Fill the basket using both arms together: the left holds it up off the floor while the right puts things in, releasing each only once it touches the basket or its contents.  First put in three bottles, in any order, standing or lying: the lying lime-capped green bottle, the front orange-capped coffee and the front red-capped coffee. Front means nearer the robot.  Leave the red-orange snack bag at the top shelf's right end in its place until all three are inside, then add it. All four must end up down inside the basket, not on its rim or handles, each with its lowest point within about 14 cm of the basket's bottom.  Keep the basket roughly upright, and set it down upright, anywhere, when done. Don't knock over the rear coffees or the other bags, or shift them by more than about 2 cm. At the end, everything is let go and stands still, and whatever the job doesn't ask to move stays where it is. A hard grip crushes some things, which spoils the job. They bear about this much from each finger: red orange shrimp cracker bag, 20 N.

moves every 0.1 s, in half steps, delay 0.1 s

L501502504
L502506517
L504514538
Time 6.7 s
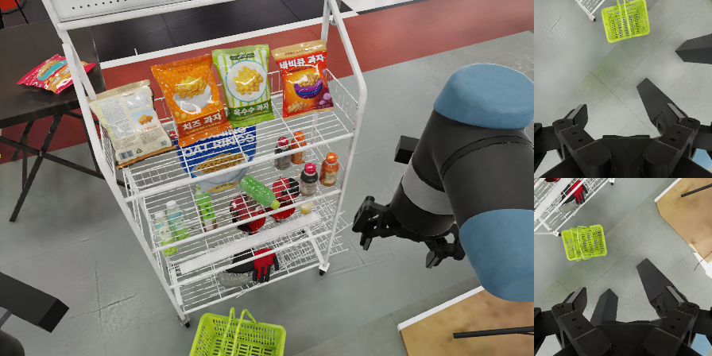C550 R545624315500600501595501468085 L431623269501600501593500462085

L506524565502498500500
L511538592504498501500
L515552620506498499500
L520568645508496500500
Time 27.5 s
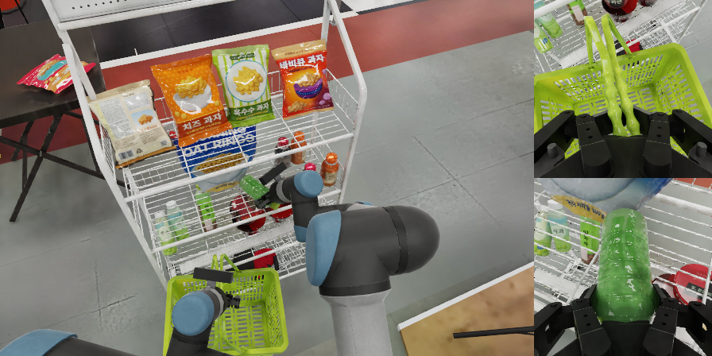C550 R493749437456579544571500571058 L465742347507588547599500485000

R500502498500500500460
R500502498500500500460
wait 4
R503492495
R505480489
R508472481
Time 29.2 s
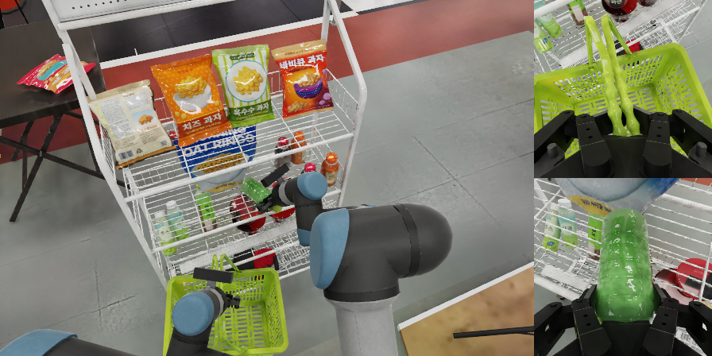C550 R495743429457579542571501571058 L465742347507588547599500485000

R514454472
R515454470
R517456471
R517456469
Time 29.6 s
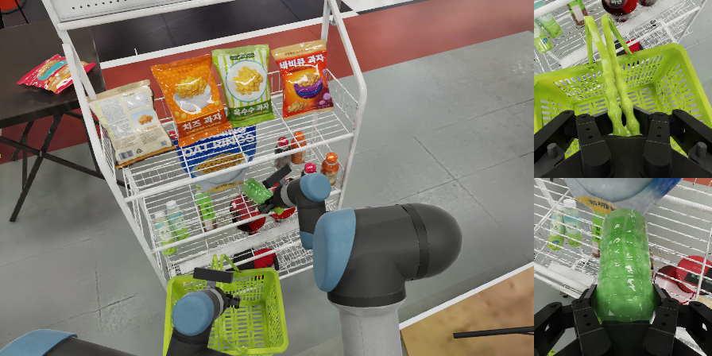C550 R497739425457579542571501571058 L465742347507588547599500485000

R517456469
R515456468
R515456467
R514460472
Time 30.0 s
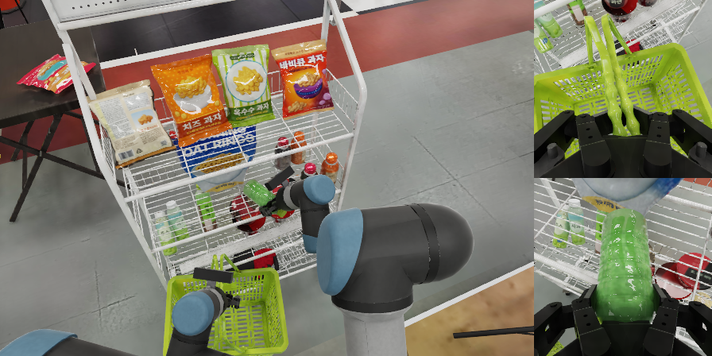C550 R498736420457579542571501571058 L465742347507588547599500485000

R514460472
R514460472
R515460470
R514462474
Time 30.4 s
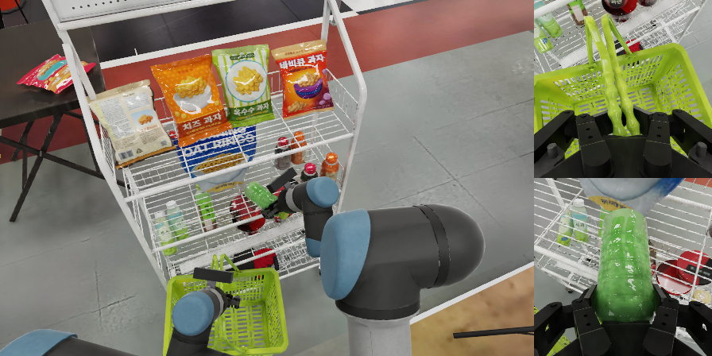C550 R500733416457579542571501571058 L465742347507588547599500485000

R510468484
R508474492
R506480499
R505482503
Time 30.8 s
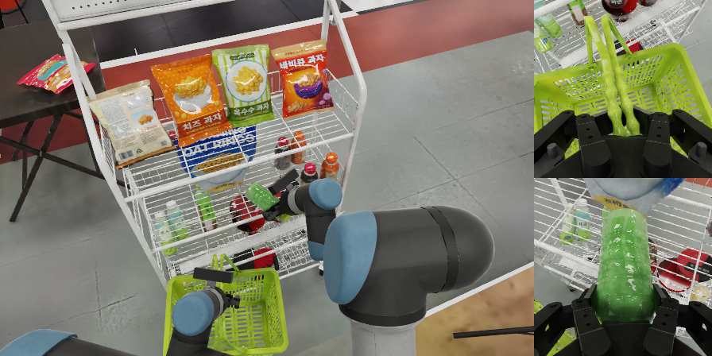C550 R500731413457579543571501571058 L465742347507588547599500485000

R503484505
R503484505
R503486505
R503490505
